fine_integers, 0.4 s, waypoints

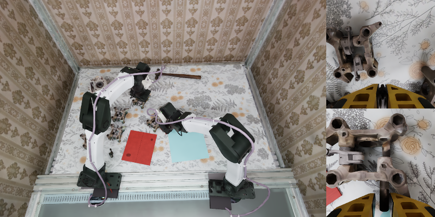R 295 18 43, 34 39 -86, 75 -66 0, 14. L 419 141 100, 16 -7 -98, -43 -90 -1, 6. Camera -152 -30 946, 52 6 -85, 7 -100 -3
29516,1838,4254,-25745,-11706,-7120,1439,41880,14104,9981,30190,-6914,2660,609

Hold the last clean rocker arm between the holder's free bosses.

28541,-180,6920,-24666,-8938,-11646,1310,39034,9825,9746,29256,-9584,2642,0
